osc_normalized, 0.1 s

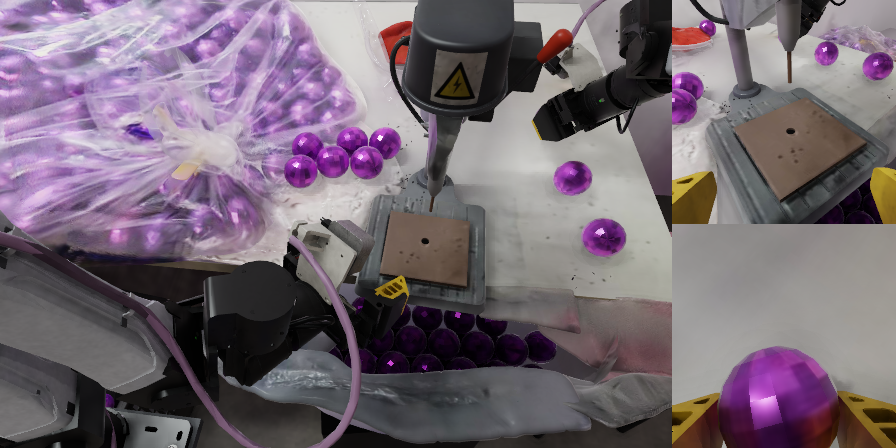R 545 -256 49, 47 33 -82, 59 -81 1, 53. L 206 23 106, 77 -60 -23, -61 -79 -1, 79. Camera -77 1 550, 60 12 -79, 12 -99 -5

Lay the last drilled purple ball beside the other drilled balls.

[-0.001, -0.003, -0.009, 0.001, 0.002, -0.004, -0.03, 0.000, 0.000, 0.000, 0.000, 0.000, 0.000, -0.69]
